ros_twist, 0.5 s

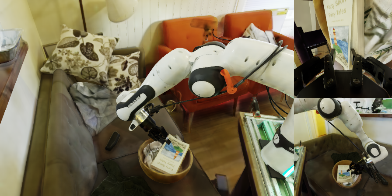R 444 -129 -114, -76 25 -60, 52 -33 -79, 36. Camera 408 522 678, 16 -77 -61, -98 -20 0

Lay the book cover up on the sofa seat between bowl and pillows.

twist: {linear: {x: -0.006, y: -0.004, z: 0.050}, angular: {x: -0.01, y: 0.00, z: -0.02}}
gripper: {position: 0.000}
